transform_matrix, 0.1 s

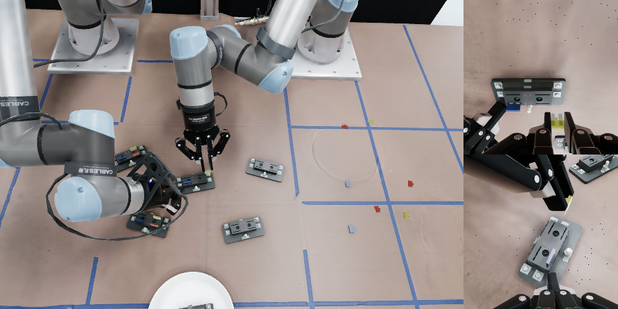R 529 -69 20, -41 48 -78, 76 65 0, 0. L 479 1 63, 47 13 -87, -23 97 2, 16. Camera 871 14 798, -50 6 -86, 2 100 6
right matrix: -0.505 0.761 -0.407 0.529 0.591 0.649 0.479 -0.069 0.629 0.001 -0.777 0.020; gripper: 0.000
left matrix: -0.854 -0.229 0.467 0.479 -0.191 0.973 0.128 0.001 -0.484 0.020 -0.875 0.063; gripper: 0.016

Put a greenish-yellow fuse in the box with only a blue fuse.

right matrix: -0.506 0.760 -0.408 0.529 0.591 0.650 0.478 -0.069 0.628 0.001 -0.778 0.020
left matrix: -0.847 -0.221 0.483 0.473 -0.189 0.975 0.115 -0.018 -0.497 0.006 -0.868 0.060; gripper: 0.000
